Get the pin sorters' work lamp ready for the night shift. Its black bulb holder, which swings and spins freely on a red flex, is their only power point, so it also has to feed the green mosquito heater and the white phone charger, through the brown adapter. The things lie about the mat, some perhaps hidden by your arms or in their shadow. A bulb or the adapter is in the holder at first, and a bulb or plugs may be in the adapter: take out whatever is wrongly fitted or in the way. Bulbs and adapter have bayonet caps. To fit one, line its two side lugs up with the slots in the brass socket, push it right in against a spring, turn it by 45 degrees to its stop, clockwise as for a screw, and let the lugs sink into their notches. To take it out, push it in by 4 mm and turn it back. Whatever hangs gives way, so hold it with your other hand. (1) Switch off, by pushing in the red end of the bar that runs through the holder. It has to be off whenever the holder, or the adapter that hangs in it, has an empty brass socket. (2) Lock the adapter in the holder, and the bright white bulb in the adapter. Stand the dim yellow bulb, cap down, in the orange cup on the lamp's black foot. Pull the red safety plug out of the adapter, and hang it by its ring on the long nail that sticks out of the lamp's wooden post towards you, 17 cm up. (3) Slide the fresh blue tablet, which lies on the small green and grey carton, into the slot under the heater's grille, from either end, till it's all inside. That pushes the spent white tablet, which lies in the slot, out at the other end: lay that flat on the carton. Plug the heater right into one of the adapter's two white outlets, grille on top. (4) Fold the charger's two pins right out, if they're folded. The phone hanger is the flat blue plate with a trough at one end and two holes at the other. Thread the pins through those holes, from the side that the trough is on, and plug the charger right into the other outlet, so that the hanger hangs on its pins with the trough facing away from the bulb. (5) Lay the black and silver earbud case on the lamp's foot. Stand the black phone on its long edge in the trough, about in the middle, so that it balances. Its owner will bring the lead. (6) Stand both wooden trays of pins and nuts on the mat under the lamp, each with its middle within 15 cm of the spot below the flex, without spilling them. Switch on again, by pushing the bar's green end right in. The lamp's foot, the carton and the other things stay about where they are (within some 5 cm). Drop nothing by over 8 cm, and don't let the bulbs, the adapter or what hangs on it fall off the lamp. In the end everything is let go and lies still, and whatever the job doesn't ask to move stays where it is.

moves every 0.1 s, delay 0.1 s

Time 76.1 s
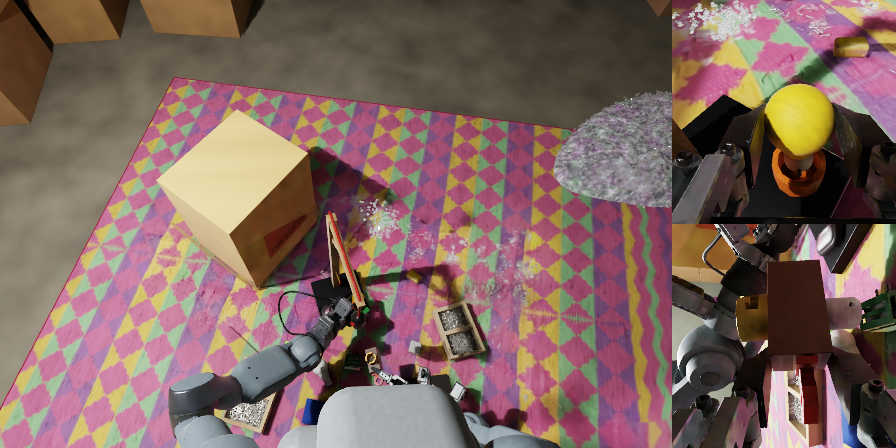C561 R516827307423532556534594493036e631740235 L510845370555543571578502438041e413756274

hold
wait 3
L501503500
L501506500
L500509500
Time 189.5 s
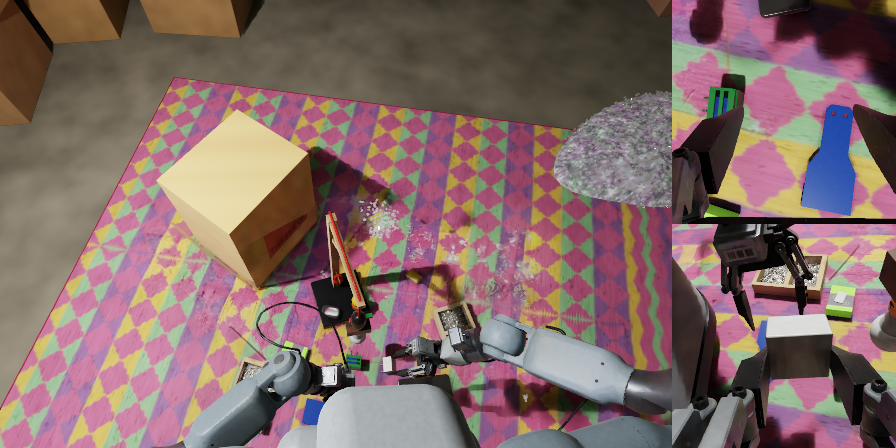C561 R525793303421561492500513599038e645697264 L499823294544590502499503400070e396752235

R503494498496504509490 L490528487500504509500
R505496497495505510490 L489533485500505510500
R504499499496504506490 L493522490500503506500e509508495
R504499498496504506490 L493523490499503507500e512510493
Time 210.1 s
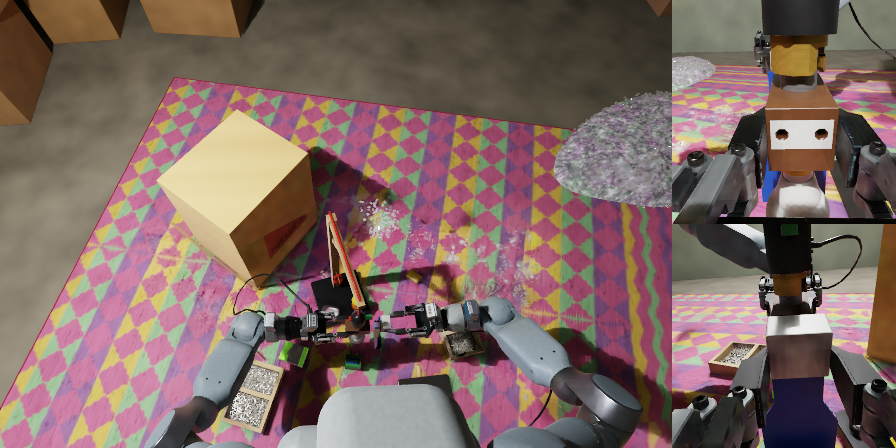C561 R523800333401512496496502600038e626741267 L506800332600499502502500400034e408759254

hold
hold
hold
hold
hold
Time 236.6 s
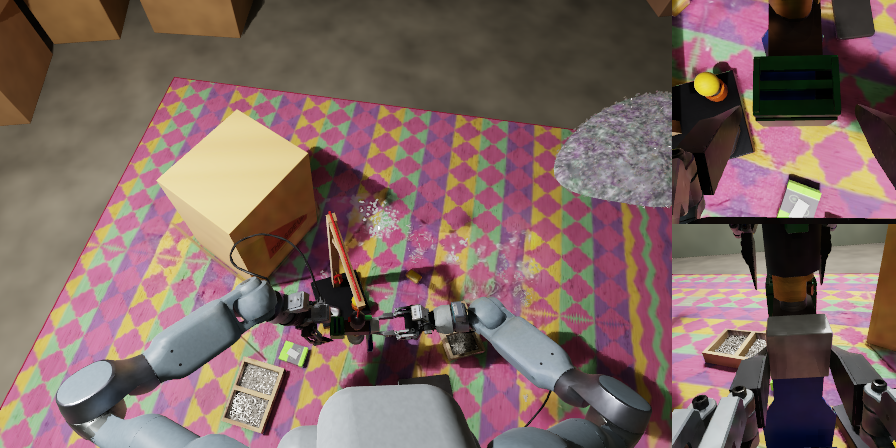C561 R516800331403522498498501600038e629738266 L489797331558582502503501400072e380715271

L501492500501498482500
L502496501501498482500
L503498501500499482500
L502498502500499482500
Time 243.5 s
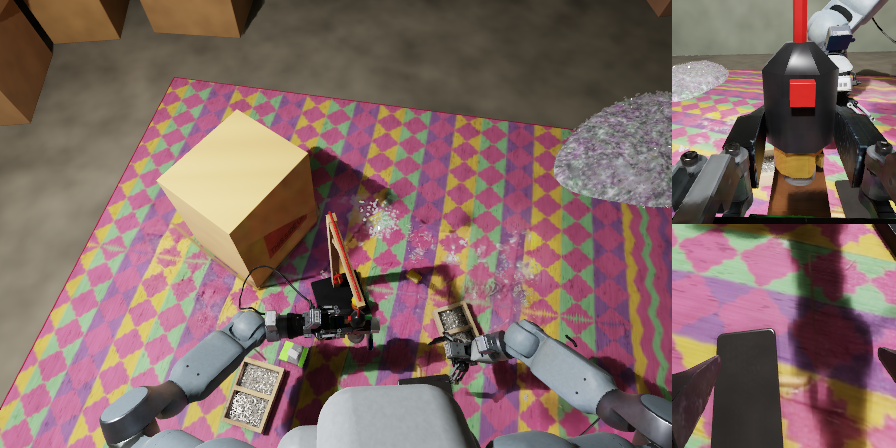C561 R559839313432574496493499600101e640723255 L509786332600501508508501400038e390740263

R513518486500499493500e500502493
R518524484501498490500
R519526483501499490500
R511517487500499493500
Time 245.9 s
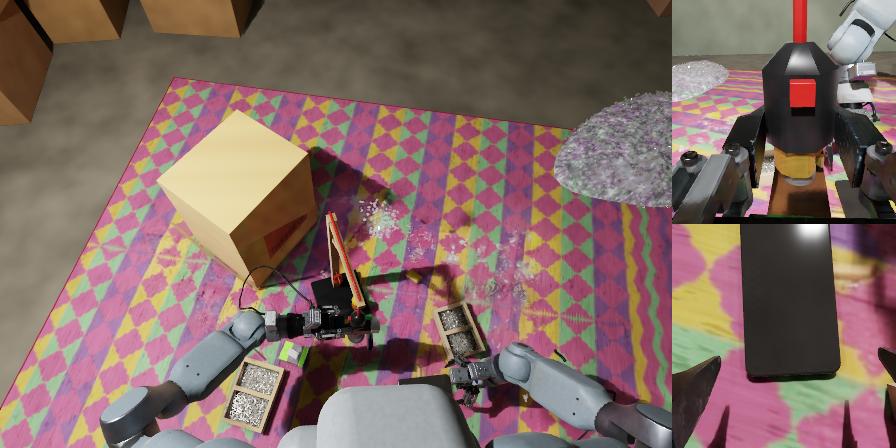C561 R575860301458591496490500600101e640725252 L509786332600501508508501400038e390740263

hold
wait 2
R495509499
R492516499
R491518497
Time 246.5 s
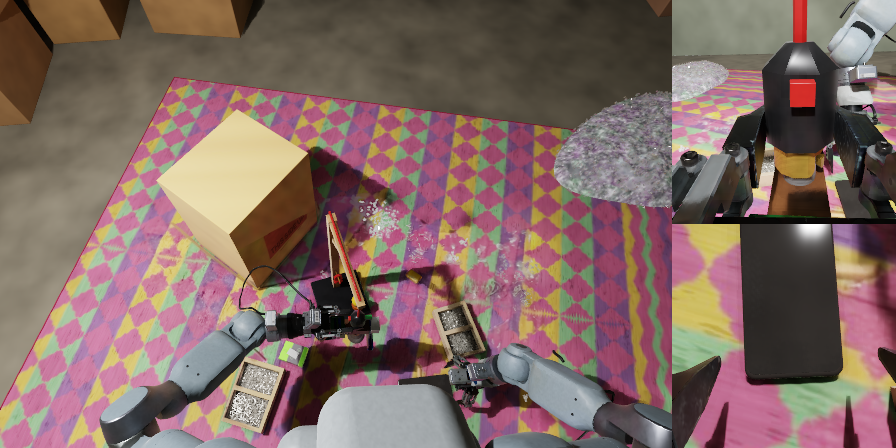C561 R574862300458591496490500600101e639726252 L509786332600501508508501400038e390740263

R497511498
R498509499
R498509500
R496509499499500500500
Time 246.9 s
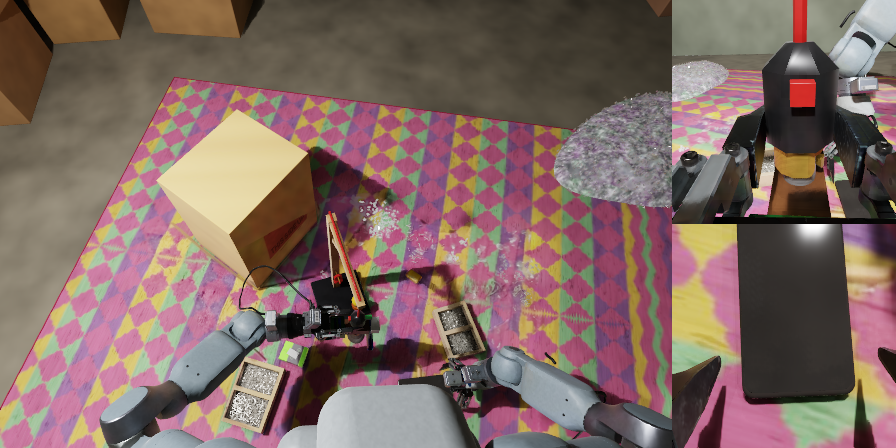C561 R572867300458591496490500600101e637730253 L509786332600501508508501400038e390740263

R498508499
R498507500
R498506502
R497506502
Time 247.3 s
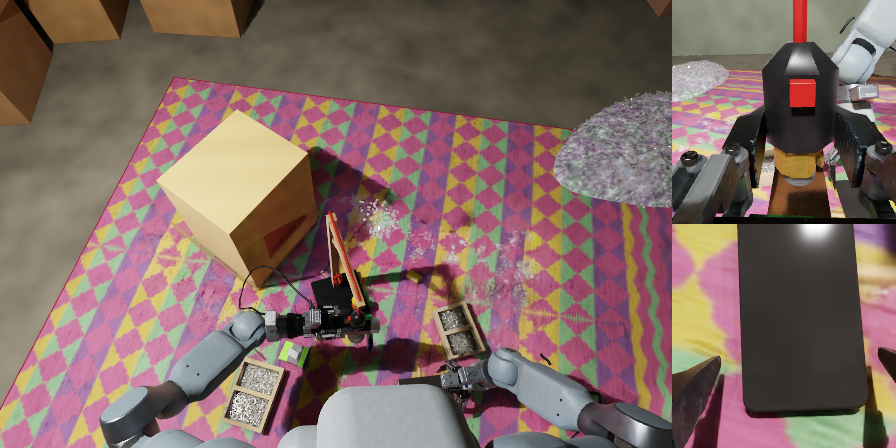C561 R570870299458591495490501599101e635733254 L509786332600501508508501400038e390740263

R498505502
R499502502
R501500502
R501500502500500500460
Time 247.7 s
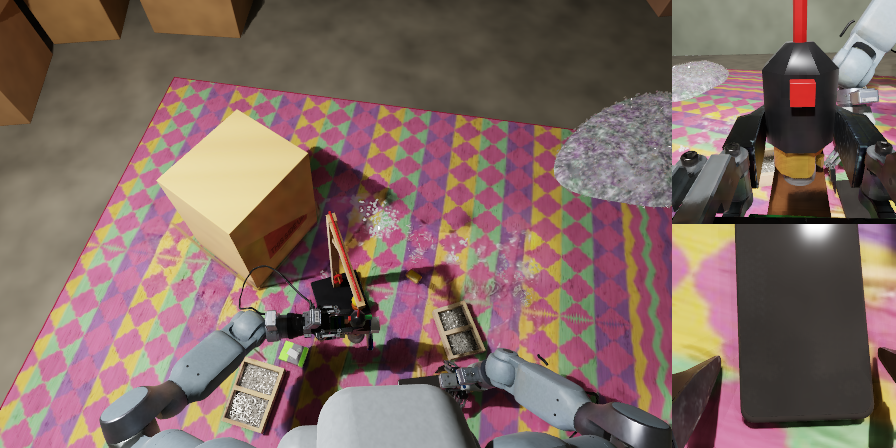C561 R570872299458591495490501599101e634735254 L509786332600501508508501400038e390740263

R500500502500500500460
R500500502500500500460
R500497500500500500460
R500497501500500500460
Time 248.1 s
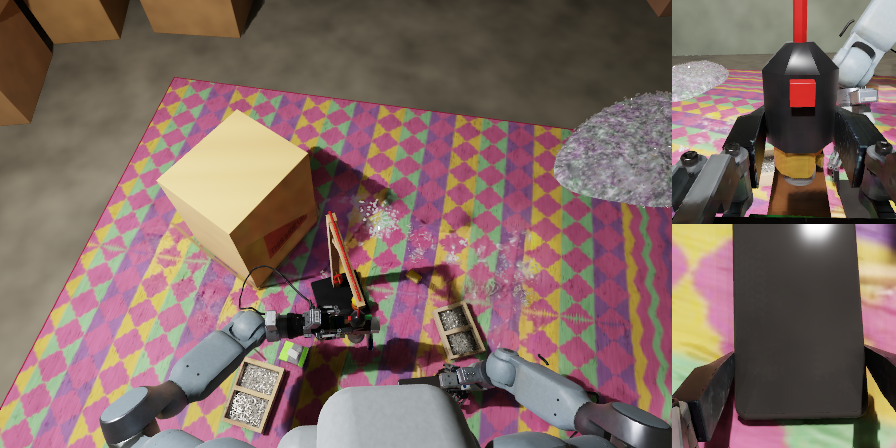C561 R570872299458591495490501599082e634734254 L509786332600501508508501400038e390740263

R500497501500500500460
hold
R499499501
R499499501
R499499501
R499498501
R499498501
R499499501
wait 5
R500475501
R500451502
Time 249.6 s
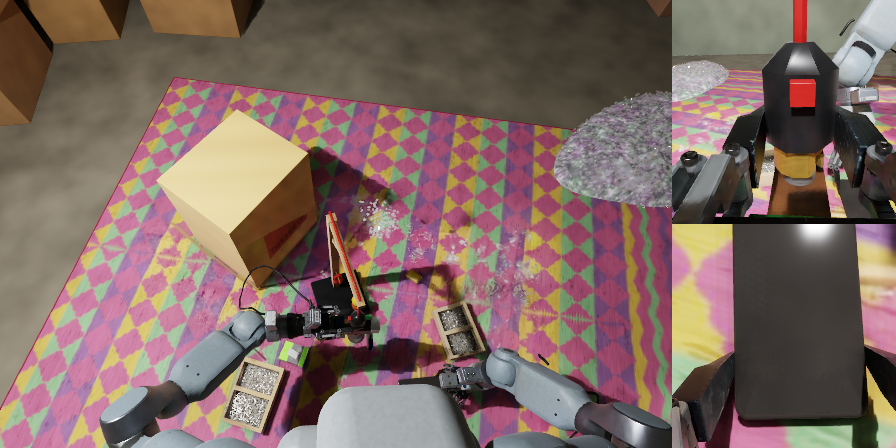C561 R570870298458591495490501600082e635733254 L509786332600501508508501400038e390740263

R494447506498503503490
R485456507494506507490
R484472508491509510490
R487483511490511510490
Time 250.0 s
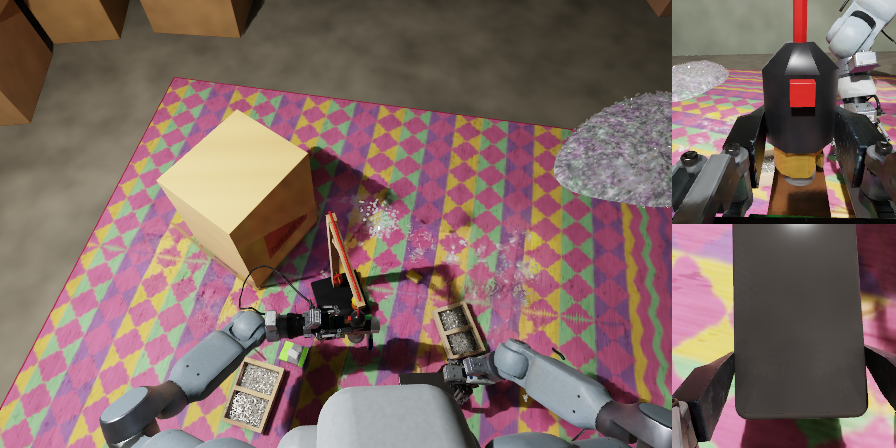C561 R567852299452587491497508600082e640724252 L509786332600501508508501400038e390740263

R488490511489512509490
R488489511488512510490
R489489511488512510490
R490490512489512509490
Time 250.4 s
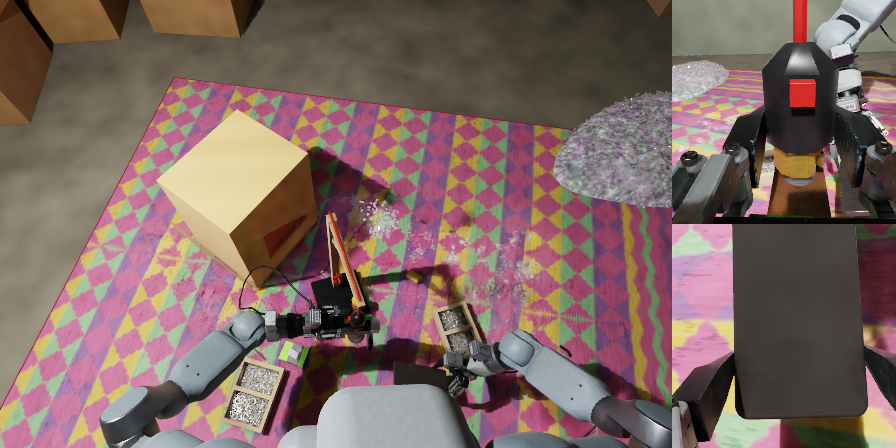C561 R561847302437577486510526596082e638727254 L509786332600501508508501400038e390740263

R488490511489512509490
R487490511489512510490e491516499
R488490510488512510490e491516498
R488490508488512510490
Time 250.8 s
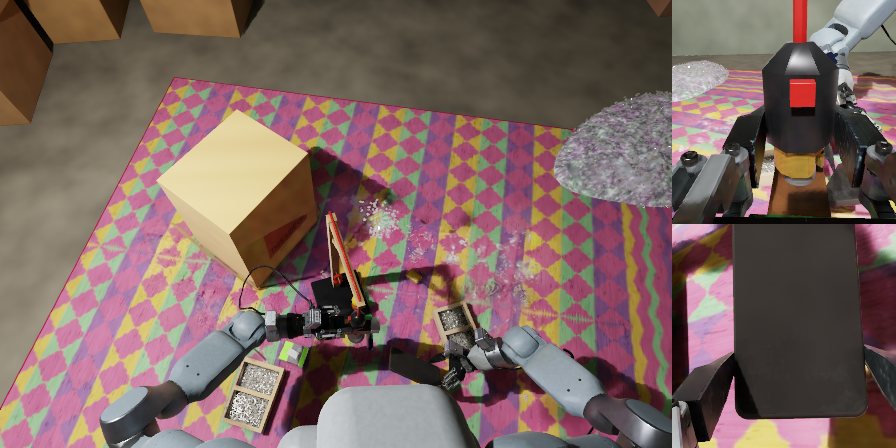C561 R555842306425564486521544587082e636732254 L509786332600501508508501400038e390740263

R489490508488512510490
R488490507488512510490
R488491507488512510490
R488491506487512510490
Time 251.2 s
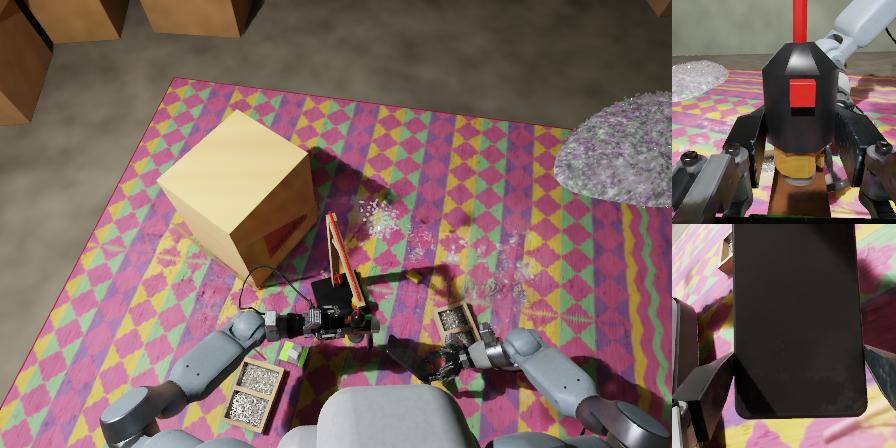C561 R550837309414549490527562574082e633737254 L509786332600501508508501400038e390740263

R488491507487512510490
R488490507488512510490
R487490507488512510490
R487490506488511510490
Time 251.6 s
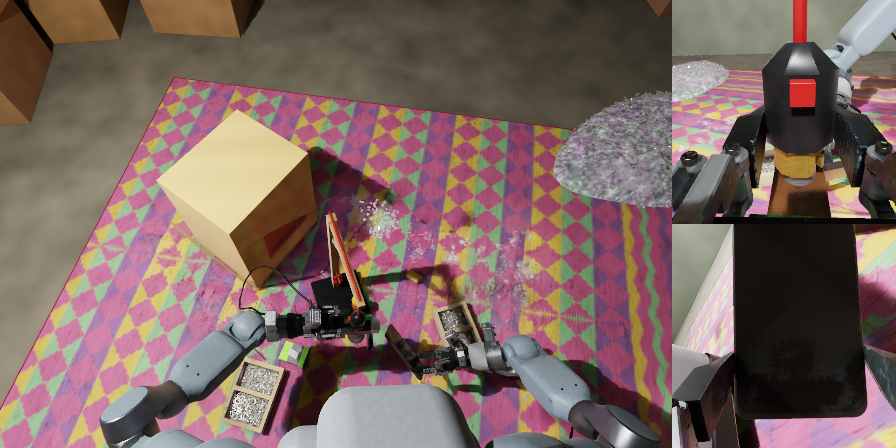C561 R544832312406535498528577557082e630741252 L509786332600501508508501400038e390740263

R486489506488511511490
R487489506487512511490
R487490505487512510490
R487490505488512510490
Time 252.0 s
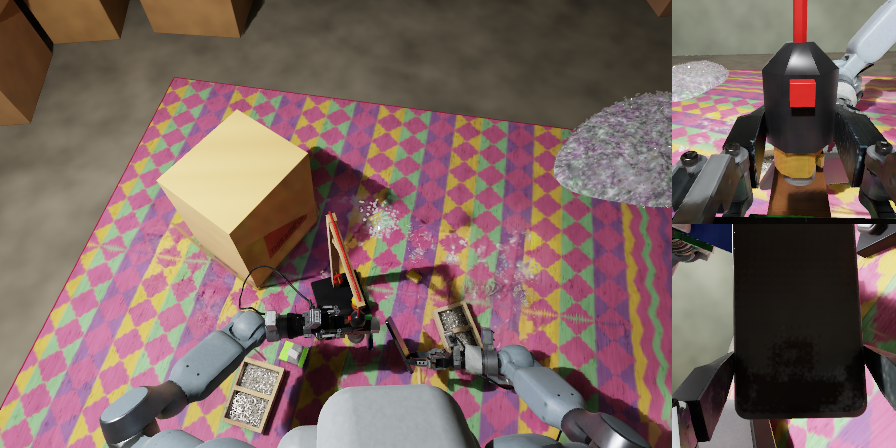C561 R539827315403521510523590537082e627745249 L509786332600501508508501400038e390740263

R485488505488511511490
R484487505488511511490
R485487506488511511490
R485487505488511511490
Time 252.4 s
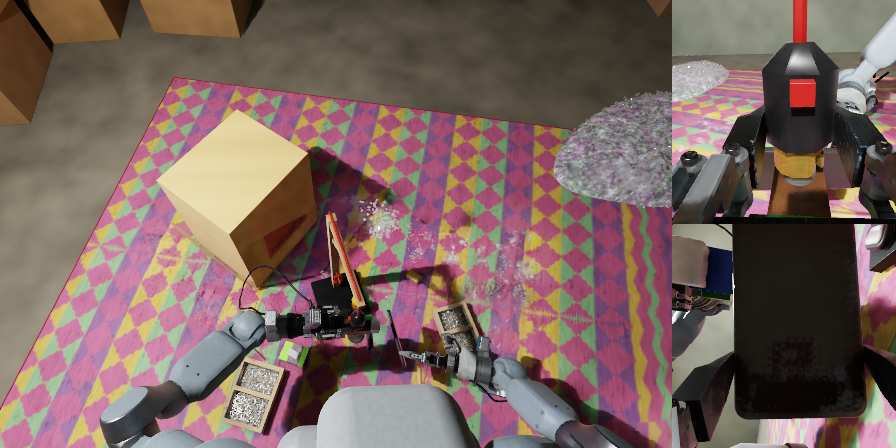C561 R534823319403509524514597518082e624749243 L509786332600501508508501400038e390740263

R483488506488512511490
R481487505488512511490
R481490501493506507490e498502493
R484494498498501503490e500500502
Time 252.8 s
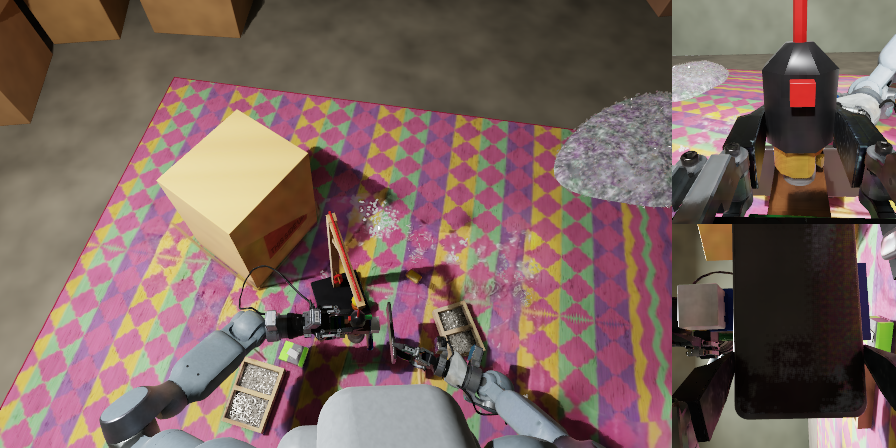C561 R528819322408501539501600500082e622751237 L509786332600501508508501400038e390740263

R488497500
R490497501
R490496501500501501490
R491496501
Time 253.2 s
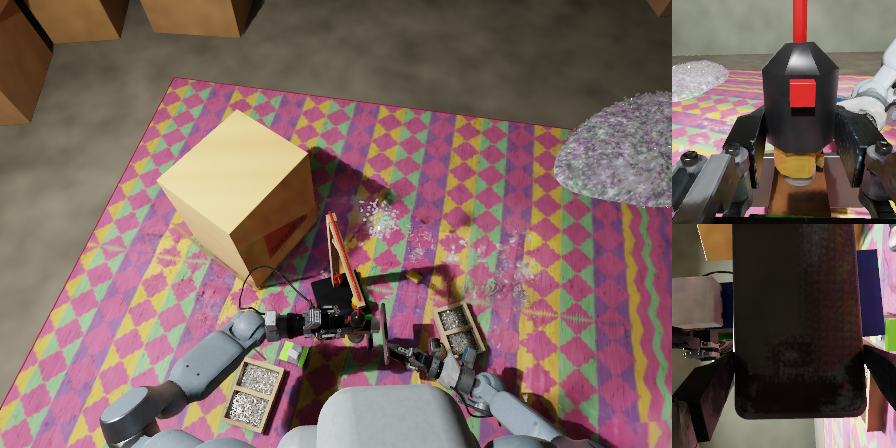C561 R523818322408500539500600499082e621752238 L509786332600501508508501400038e390740263

R491497499e501499505
R492497500e502499506
R494497499
R497497501
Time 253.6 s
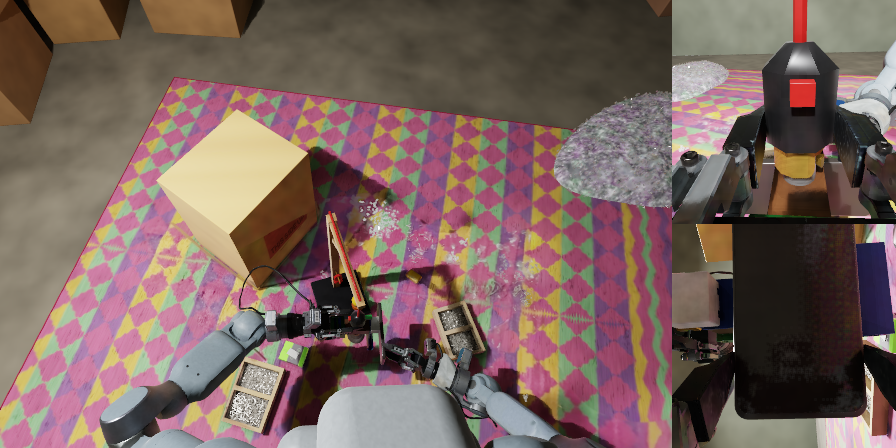C561 R521818321408500540499600499082e621752239 L509786332600501508508501400038e390740263

R499498501
R499498501
R499498501
R499498501
R499498501
R499498501
R499498500
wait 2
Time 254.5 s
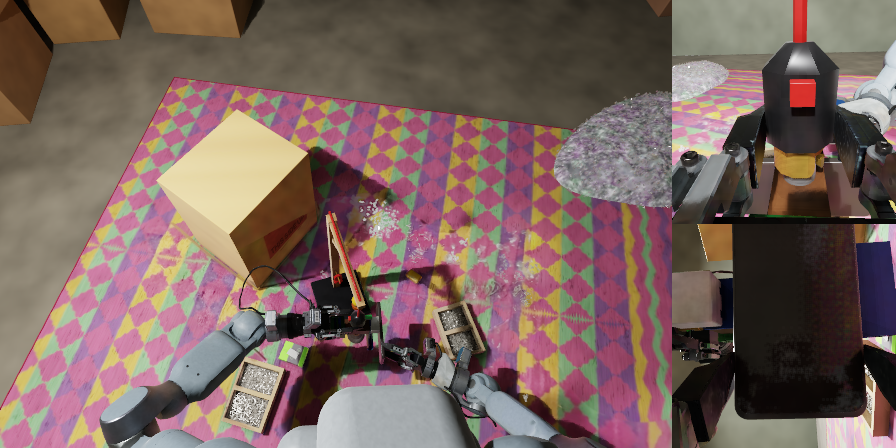C561 R520818322408500540499600499082e621752239 L509786332600501508508501400038e390740263

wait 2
R496500500
R491500500500499501490
R492499500
R494499501
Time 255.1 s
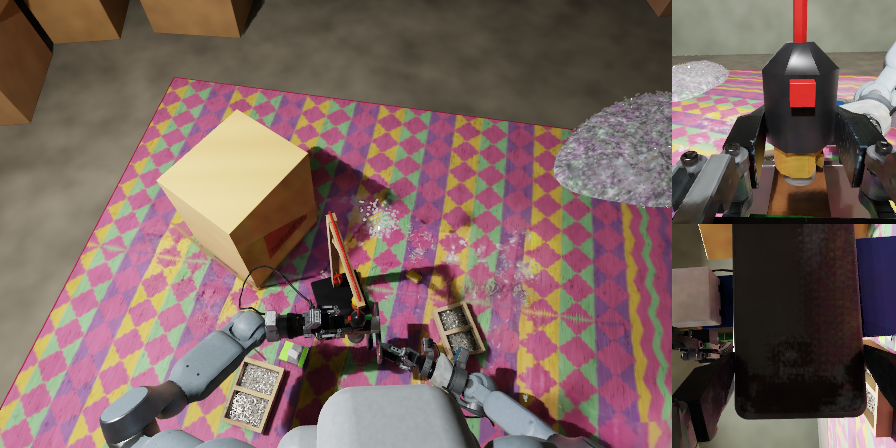C561 R518817322408499540498600499082e620752239 L509786332600501508508501400038e390740263

R495501501501500500490
R493500501
R492500500501499501490
R493500500e499501508
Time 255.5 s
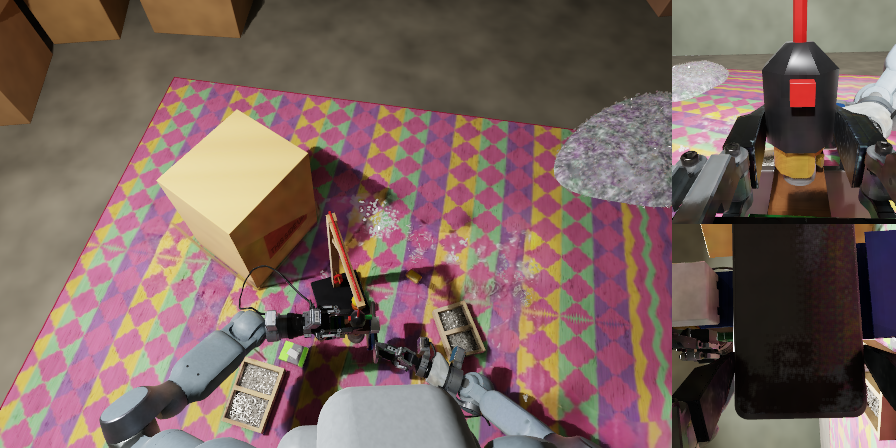C561 R516817322408498539498600500082e619753240 L509786332600501508508501400038e390740263

R493500501e499501508
R496501500
hold
hold
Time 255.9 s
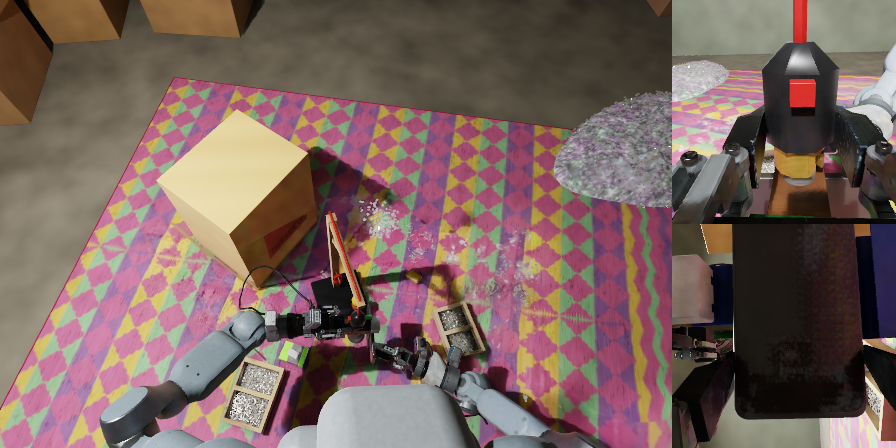C561 R514817322408497539497600500082e619754241 L509786332600501508508501400038e390740263

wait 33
R500504500
R500507500
R500511500
R501513500
